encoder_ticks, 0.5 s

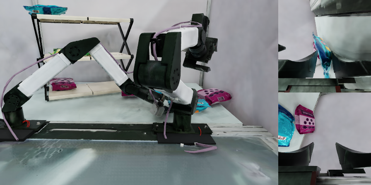R joints -30 27 35 -30 -4 -83, 205 -450 239, 84 -39 -37, 26 -30 92, 84. L joints -70 143 92 25 31 101, 178 -322 31, -20 -91 -38, 3 38 -93, 49. Camera -605 -178 324, 96 4 -28, 4 -100 0
1711,2361,2449,1704,1998,1108,84,1249,3674,3097,2328,2398,3196,49

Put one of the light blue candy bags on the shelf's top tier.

1711,2361,2449,1704,1998,1108,84,1255,3602,3035,2365,2356,3195,5
